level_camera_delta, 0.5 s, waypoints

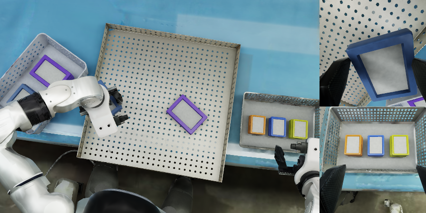R 330 827 54, 4 78 62, 100 3 -9, 85. L -140 862 163, 8 100 -1, -94 8 -34, 70. Camera 966, 0 98 19, 100 0 0

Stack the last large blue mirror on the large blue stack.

R500500500500500500501 L320505522503473507481
